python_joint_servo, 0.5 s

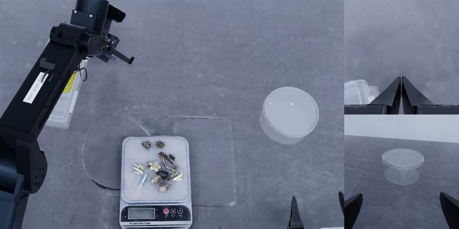R joints 0 1 1 -13 -5 -3, 238 -291 112, 97 8 -22, 9 -99 4, 88. L joints -16 147 140 -45 -1 16, 622 148 64, 58 -12 -81, -44 -88 -19, 0. Camera 8 14 892, 46 -3 -89, 2 -100 4
right.servo_j([-0.007, 0.012, 0.012, -0.220, -0.084, -0.053])
right.gripper.move(0.088)
left.servo_j([-0.277, 2.564, 2.451, -0.785, -0.025, 0.280])
left.gripper.move(0.000)

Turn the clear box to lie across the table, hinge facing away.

left.servo_j([-0.186, 2.598, 2.460, -0.728, -0.107, 0.281])
